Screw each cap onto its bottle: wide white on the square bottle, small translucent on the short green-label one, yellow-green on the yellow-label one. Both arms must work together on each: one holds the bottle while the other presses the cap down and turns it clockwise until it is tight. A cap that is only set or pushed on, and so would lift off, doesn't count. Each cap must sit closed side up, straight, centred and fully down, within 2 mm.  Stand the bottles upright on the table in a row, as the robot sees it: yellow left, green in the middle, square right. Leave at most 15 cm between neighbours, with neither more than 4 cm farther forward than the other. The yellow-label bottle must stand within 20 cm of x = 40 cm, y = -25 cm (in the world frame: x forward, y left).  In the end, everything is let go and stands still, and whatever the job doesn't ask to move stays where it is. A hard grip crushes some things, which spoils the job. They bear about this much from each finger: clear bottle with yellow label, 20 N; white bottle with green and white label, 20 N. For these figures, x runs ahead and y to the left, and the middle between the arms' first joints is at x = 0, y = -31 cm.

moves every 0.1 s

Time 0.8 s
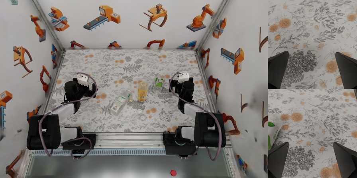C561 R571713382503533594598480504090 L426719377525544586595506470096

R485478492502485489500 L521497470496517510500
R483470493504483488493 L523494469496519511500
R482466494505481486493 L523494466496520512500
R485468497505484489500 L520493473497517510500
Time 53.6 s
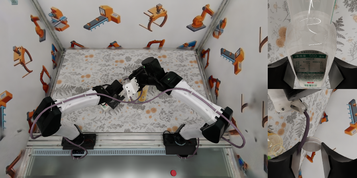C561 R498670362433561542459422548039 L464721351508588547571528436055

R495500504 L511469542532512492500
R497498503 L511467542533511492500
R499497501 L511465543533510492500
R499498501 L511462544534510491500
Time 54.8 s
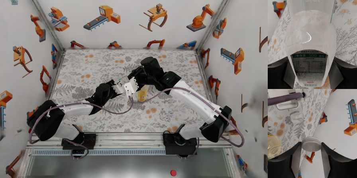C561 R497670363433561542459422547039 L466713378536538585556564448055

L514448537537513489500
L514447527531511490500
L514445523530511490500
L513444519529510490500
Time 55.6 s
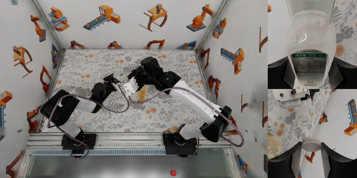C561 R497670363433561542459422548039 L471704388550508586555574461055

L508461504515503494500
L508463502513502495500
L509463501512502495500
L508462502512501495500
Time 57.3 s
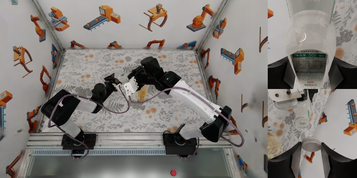C561 R497670363433560542460422547039 L472703387552506585554575462055

L503462505511500494500
L503464504511500495500
L502470503509500495500
L502481501506500497500
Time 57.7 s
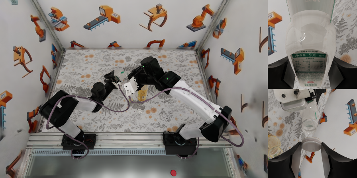C561 R497670363433560542460422547039 L473696388552499585556576467055

L501490500504500498500
L501492500503500499500
L501492500503500499500
L501493500
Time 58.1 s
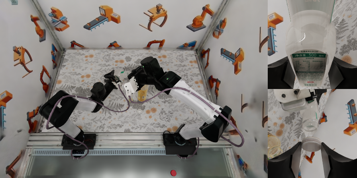C561 R497670363433560542460422547039 L473696388552498585556576467055

L501493500
L501493500
L501493500
L500494500
L500494500
L500496501
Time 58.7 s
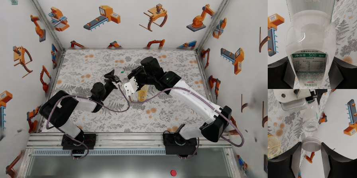C561 R497670363433560542460422547039 L473695388552497585557576468055

L500497500
L500497500
L500498500
L500498500
R498504503499500499500 L499500501
R496506505 L499502501
R495508506498500498500 L499504500
R495508506 L499507500499500500500
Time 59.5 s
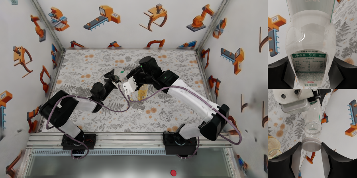C561 R495672364433562542459423548039 L473693388552494585558576470055

R497504504 L499509500
R497504502499500499500 L499511500
R496505503499500499500 L499511500
R495506504498500498500 L499511500
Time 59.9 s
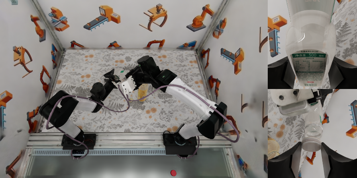C561 R494673365434563541458424549039 L473693388552493585558576470055

R497507504 L499511500
R499504502 L499511500
R502503499 L499511500
R502502499 L499511500
R502502499 L499511500
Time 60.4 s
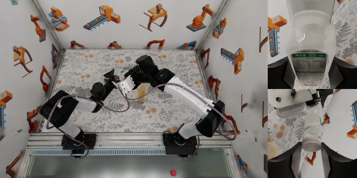C561 R493674366434564541457424550039 L474693388552494585558576470055

R502502499 L499510500
R502502499 L499508500
R502502499 L499506499
R502502499 L499506499
R502502499 L499506499
R502502499 L499506499
R502502499 L499506499
R502502499 L499506499
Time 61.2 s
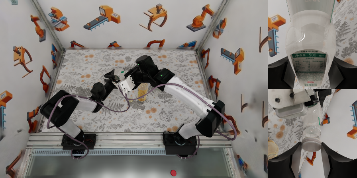C561 R493674366434564541457424550039 L474694388552495585557576469055

R502502499 L499506499
R501502499 L499505499
R501502498 L499504499
R501502498 L499503499
R501502499 L500504499
R502502499 L500504499
R502502499 L499504499
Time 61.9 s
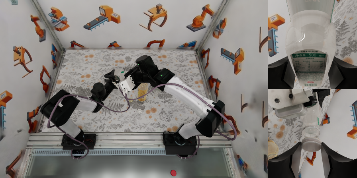C561 R493674366434564541457424550039 L474695388552495585557576469055

R501502499 L499503499
R501502499 L499502499
R501502499 L500502498
R501502499 L499502499
R501502499 L499502499
R501502499 L499502499
R501502499 L500502498
L499502499
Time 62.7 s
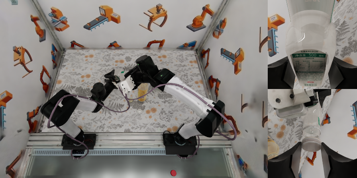C561 R493674366435564540457425550039 L474695388552495585557576469055

L499502499
R500503501 L499502499
R498505503499500499500 L499502499
R496506504 L499502499
R494508504498500498500 L499502499
R494507504 L499502499
R494506504 L499502499
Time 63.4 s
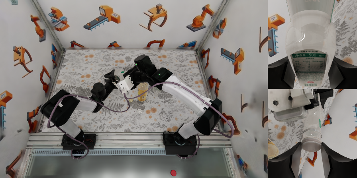C561 R492676367436566539456426551039 L474695388552495585557576469055

R494506504499500499500 L499502499
R494507504499499499500 L500502498
R493509505498499498500 L500502498
R492511504 L501502498
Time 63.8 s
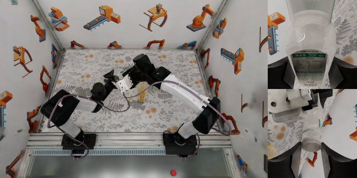C561 R491676368436566539456427552039 L472695389550496586558576470055

R492512504498499498500 L502501498
R492512504498499498500 L504500497
R492512505 L504499497
R492511505499499498500 L505498497
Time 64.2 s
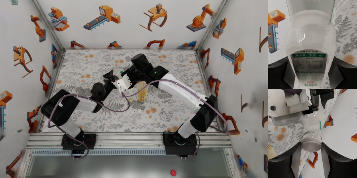C561 R489678369437568538454428552039 L471696389549497587558576470055

R492512505 L506497497500503499500
R491513506498499498500 L507497497501504499500
R500500500500500500500 L509496496501505499500
R500500500 L510495495501505498500
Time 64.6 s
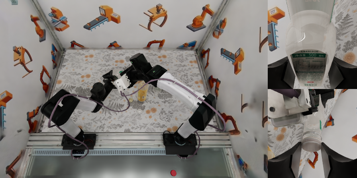C561 R489679370438568538454429553039 L470697390547498588558576471055

L511493495502506498500
L511493495502506498500
R500500499500499501500 L511493495502506498500
R499500499499498503500 L511493495502506498500
R498501500498498504500 L511493495502506498500
R496502499496497506500 L511493495502506498500
R495502499491503509500 L510494495502505498500
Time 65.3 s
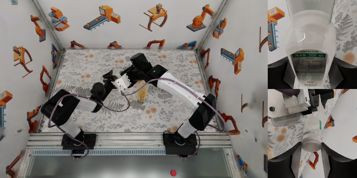C561 R489679370436568536455429554039 L470697389548498588558576470055

R494502500487509511500 L510494495502505498500
R493502501484513512500 L509493496502504499500
R492501503482516513500 L508492497502504498500
R491502505481517513500 L507492498502503499500
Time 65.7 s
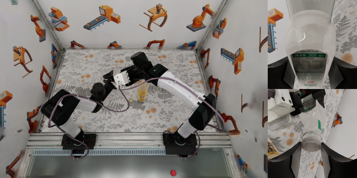C561 R488678369435567536470434569039 L471698389550498587558575469055

R490503506480517513500 L506493498502502499500
R490504506480517513500 L506493498503502500500
R490505506480517513500 L506492498503502500500
R490506506480517513500 L506492498503502500500
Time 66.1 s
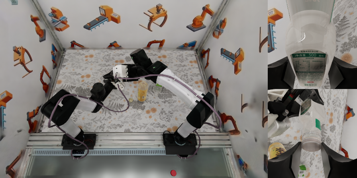C561 R488677369435567536491447584039 L471698389550498587558575468055

R490506507480517513500 L506492498503502500500
R489507507480517512500 L506492498503502500500
R489507507480517512500 L506492498503502500500
R488508508480518512500 L506492498503502500500
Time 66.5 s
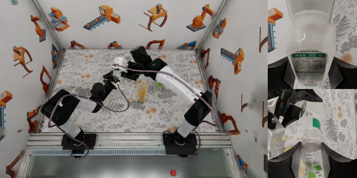C561 R487677370436568536512463592039 L471698389549498587558575468055

R489509507480517513500 L506492498503503500500
R489509507480517513500 L506492498503503500500
R489509507480517513500 L507492498503503500500
R488509507480517513500 L506492498503503500500
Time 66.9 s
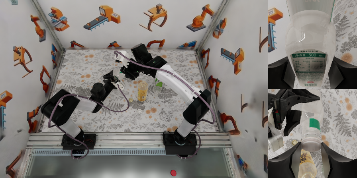C561 R486676371435567536534483593039 L471698389549498587558575468055

R488509507480517512500 L506492498503503500500
R489509507480517512500 L506492498503503500500
R489509507480517512500 L506492498503503500500
R489509507480517512500 L506492498503503500500
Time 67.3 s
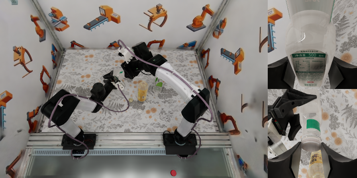C561 R486676372436568535551504586039 L471698389550499587558575468055

R488509508480517513500 L506491498503502500500
R488509508480517513500 L505491498504502500500
R487509508480518513500 L505490498504502499500
R486509508480518513500 L505489499504502499500
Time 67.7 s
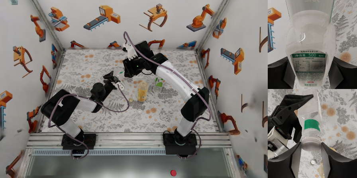C561 R486676373436569535565524572039 L471699389550500587558575467055

R486510509480518513500 L505489499504502499500
R486510509480518514500 L505489499504502499500
R486511510480519514500 L505488499505502499500
R500500500500500500500 L505487499505501500500
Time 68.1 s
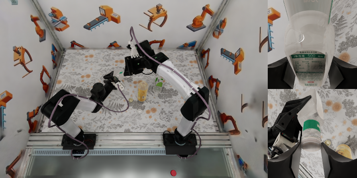C561 R486676374436569534572540556039 L472699388551500586558574466055

R500500500500500500500 L504488500505501500500
L504488500505501500500
R501501503 L504489500504501500500
R500501502 L503489500504501500500
R500501502497504502500 L503489500504501500500
R500501502491510505500 L503489500504500500500
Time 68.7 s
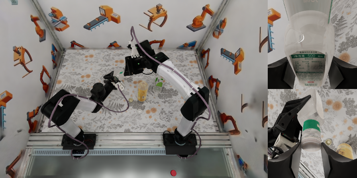C561 R486676373436569534573541555039 L472699388551500586558574466055

R501501502486514508500 L503489500504500500500
R501501502483518510500 L503489500504500500500
R500503502481520511500 L502489500504500500500
R499504503480521512500 L502490501504500500500
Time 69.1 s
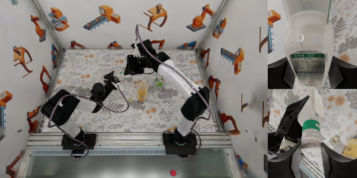C561 R487675374436569533576552538039 L473698388552499585558574466055

R499505503480522512500 L501491501504499500500
R499506503479522512500 L500491501504499500500
R498507503479522513500 L500492502503498501500
R498507503479523513500 L499492502503498501500
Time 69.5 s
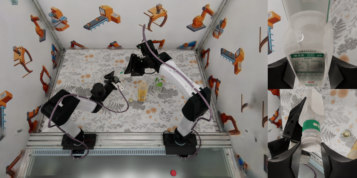C561 R488675374436569533576563515039 L473698388553498585558574465055

R498507503479523513500 L498492502503498501500
R500500500500500500500 L498491502504498501500
R500500500500500500500 L497491503504497501500
L497491503504497501500
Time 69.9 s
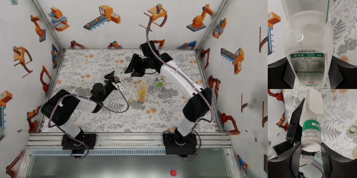C561 R488675374436569533574567504039 L473697388554498584558574465055

R501502502 L497493503503497501500
R500502501 L497493503503497501500
R500502501 L497493503503497501500
R500502501 L497493503503497501500
R500502501 L497493503503497501500
R500502501 L497494503503497501500
R500502501 L497494503503498501500
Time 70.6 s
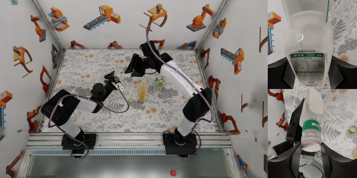C561 R488675374436569534574567504039 L473697388553498585558574466055

R500502501500500500528 L497494503502498501500
R500502501500500500528 L497494503502498500500
R499502501500500500515 L498496502
R499502501 L492501505498497499500
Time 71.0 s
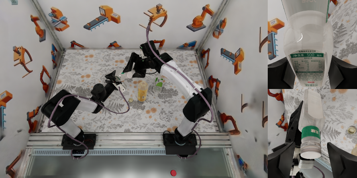C561 R488675375436569534574567504066 L476694386555493583556577469055

R499502501 L490504507497495500500
R499502501 L489506507496495500500
R509491495 L486510509495495499500
R519481490 L482514511495495499500
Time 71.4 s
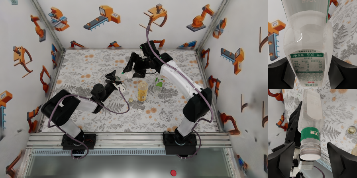C561 R489675375436570534575566504066 L476693386556492582556577470055

R520478488 L481515511495495499500
R527469484504498500500 L479522513493495500500
R529461480507495500500 L477530515491494500500
R527464479513492498500 L485534522488494497500
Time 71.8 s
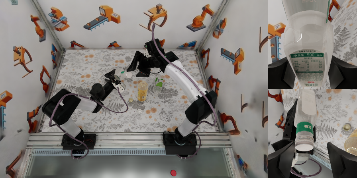C561 R495670373438570536576565505066 L475693388557489581556578471055

R523471480518489495500 L495534528485495492500
R518481482519487494500 L510529533482496487500
R516490486519488492500 L517523536481497484500
R514498490516490492500 L516524532480497484500
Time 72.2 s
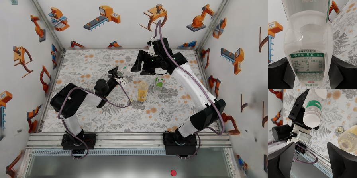C561 R500663369437565542577560523066 L481693396557486581564570467055

R513499493517491492500 L518532531477497485500
R512495495519491493500 L521541530474498486500
R511492496519491495500 L519544530473498487500
R510488497521491495500 L518545531472497487500
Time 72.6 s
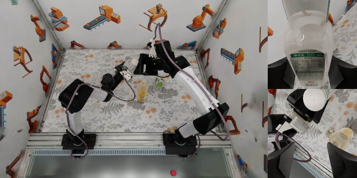C561 R504664367438564545579551535066 L492691404559483579572556458055

R510488498522490495500 L519546532472497487500
R509489498521491495500 L518546531472497488500
R509489498521490495500 L518548532472497488500
R509488499522490495500 L517549534471496488500
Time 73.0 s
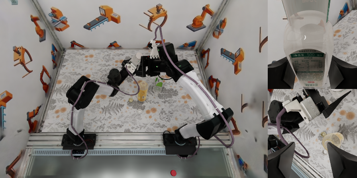C561 R506663366438560550577540549066 L503692411561483578576540449055

R508489499521491495500 L515549533472496489500
R508488499522491495500 L516550533471496489500
R509487499523491495500 L517551534471496488500
R508488499522491496500 L514551532472496489500
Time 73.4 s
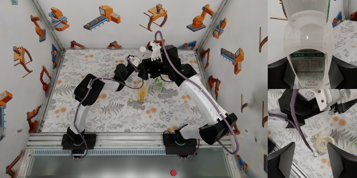C561 R509662365436555554575527561066 L513692419562483577578522442055

R509487499524490495500 L512559530473496491500
R509486499525489494500 L509565528473496492500
R507487499521491496500 L502563524476495495500
R506487499520491496500 L495566519478494498500
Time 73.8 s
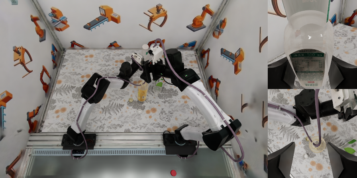C561 R511661363435550557570511570066 L520698424562484576578509438055

R506488500519492497500 L490563515481493500500
R506490499517492497500 L489560515483493500500
R505490499516493498500 L487557514484493500500
R503489498513493499500 L486549514486493500500
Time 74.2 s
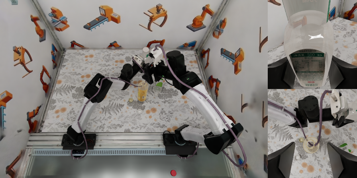C561 R513661363434546559567500574066 L521707425563489577578505437055

R504490497516492498500 L485539514488493500500
R505491497519490498500 L485533514489493500500
R506492496519490497500 L485530513489493499500
R506490496520490497500 L484531513489493500500
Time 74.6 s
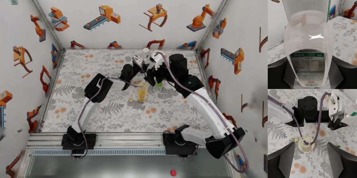C561 R515662362432542561562488577066 L522708425563490577578505437055

R505489497521489497500 L484532513489493500500
R505492496521489497500 L484532513489493500500
R502491497517491498500 L484532513489493500500
R499489497513493500500 L484532513489493500500
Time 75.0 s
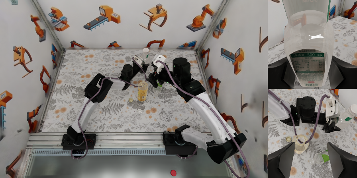C561 R518662362430537561556476579065 L522708425563490577578504437055

R497489498510494501500 L484532513489493500500
R498491498507495501500 L485530511490493500500
R498492497506496501500 L489524508492495501500
R499492497505497502500 L490515507494496501500
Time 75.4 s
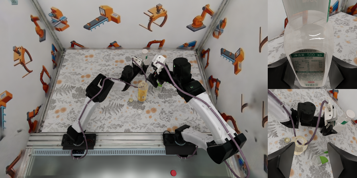C561 R517661362429536561555473579065 L521714426560493579580500440055

R499492497505497502500 L492510506496497502500
R499493497505497502500 L492509506496497502500
R499493497505497502500 L492508506496498502500
R499493497505497502500 L493508505496498502500
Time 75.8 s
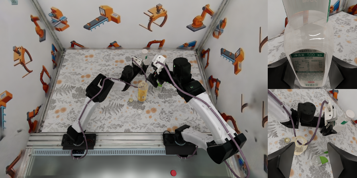C561 R517661362429535561555473579065 L520714426560494580580499440055

R499493497505497502500 L493507505497498502500
R499493497505497502500 L493507505497498502500
R499493498504497501500 L493507505497498502500
R499495499503498501500 L493507505497498502500
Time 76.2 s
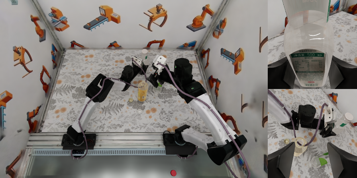C561 R517660361427532560553471580065 L520714426560494580580499440055

R499498500 L493507505497498502500
L493507505497498502500
L493505505498498501500
L495503504
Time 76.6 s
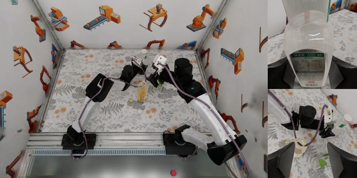C561 R517659361427532560553471580065 L519716427558496581581499441055

L498501502
hold
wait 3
R504503499507497497500 L501506499
R507506497514494495500 L500512499
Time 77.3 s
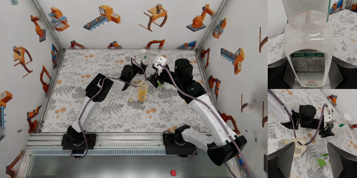C561 R518661361427531560552468579065 L518716428558497581581499442055

R510507496520491493500 L500516499
R509503496523489493500 L500516499
R508500497525488493500 L500507500
R506500497526487492500 L500505499
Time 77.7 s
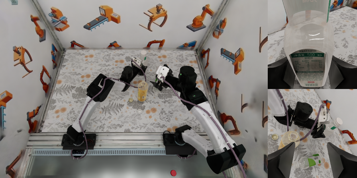C561 R523665359424524560543449575065 L518720428558497581581499442055

R505500496526486492495 L500504499500501500514
R505500496526486492495 L500503499500501500507
R505501495527486492495 L500503499500501500514
R505501494527485491500 L500502499500501500509
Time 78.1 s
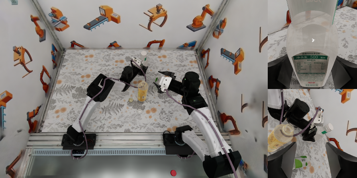C561 R527669359419517556530430564059 L518720428558497581581499442070

R505501493527485491500 L500501499500501500518
R505500493526485491500 L500501499500500500512
R504502492525485492500 L492493489500500500506
R503503492524485492500 L485485478
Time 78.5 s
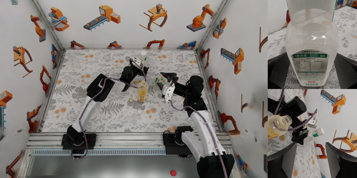C561 R531671358414510550517414548059 L518722427558499581581499442085

R500502492519488494500 L483482477
R500501492518488494495 L482459476504500497500
R502503493518488494495 L482437477507500494500
R503504494515490494500 L483438478507500494500
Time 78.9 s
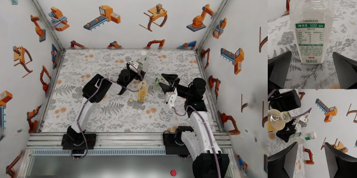C561 R533671357410506544508405530054 L512722419558505581581499442085

R500505496509493496500 L481442478504498493500
R496504496504494498500 L478451476500496494500
R497506498499497499500 L473466475494492494500
R499507500497498500500 L472474477489489494500
